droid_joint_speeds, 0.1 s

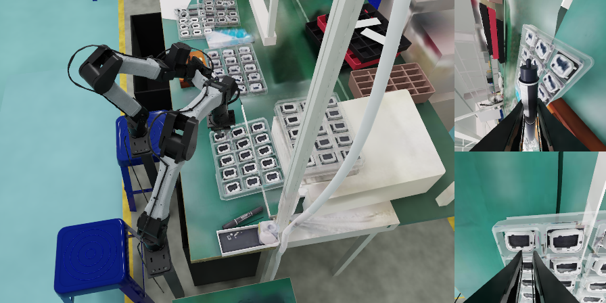R joints 49 136 119 -70 4 -31, 316 124 49, 8 0 -100, 98 -16 8, 16. L joints 28 69 27 9 10 91, 323 371 118, 81 24 -53, -48 -24 -84, 19. Camera 124 -696 1204, 13 53 -84, 97 -25 0

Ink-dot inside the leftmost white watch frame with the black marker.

[0.00, 0.01, 0.01, 0.01, 0.01, 0.00, 0.84, 0.01, 0.00, 0.01, -0.03, 0.01, 0.00, 1.00]
